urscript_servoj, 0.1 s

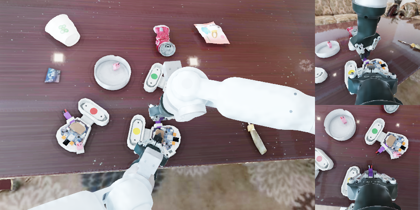R joints 13 71 -69 82 144 -23 65, 500 4 22, 17 1 -99, 8 -100 0, 13. L joints 26 -45 54 -110 -61 9 -41, 446 6 31, 71 -41 -58, -50 -87 0, 0. Camera 156 200 866, 41 -21 -89, -10 -98 19
servoj([0.2318, 1.2389, -1.1958, 1.4241, 2.5201, -0.4099, 1.1391]) # right
rq_move(222) # right
servoj([0.4467, -0.7913, 0.9480, -1.9227, -1.0660, 0.1634, -0.7111]) # left
rq_move(255) # left

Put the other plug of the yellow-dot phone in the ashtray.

servoj([0.2406, 1.2605, -1.1919, 1.3673, 2.5189, -0.4418, 1.1219]) # right
rq_move(255) # right
servoj([0.4480, -0.7909, 0.9499, -1.9228, -1.0721, 0.1722, -0.7126]) # left
